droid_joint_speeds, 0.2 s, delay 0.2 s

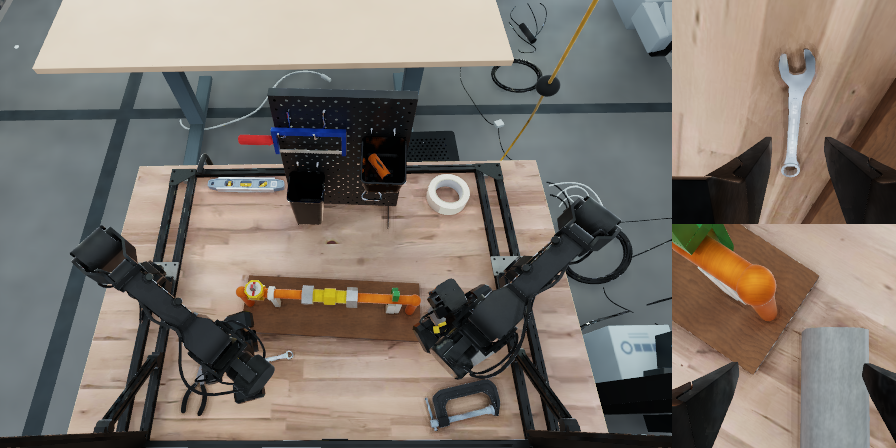R joints 40 84 62 -72 22 101, -99 -248 129, 33 18 -93, 49 -87 1, 79. L joints -37 100 64 -47 -9 129, -179 182 61, 5 -17 -98, 97 24 1, 32. Camera -314 -31 1029, 45 2 -89, 0 -100 -3

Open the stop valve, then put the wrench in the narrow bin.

[0.18, -0.06, -0.15, 0.02, -0.02, 0.19, 0.00, 0.00, 0.00, 0.00, 0.00, 0.00, 0.00, 0.61]
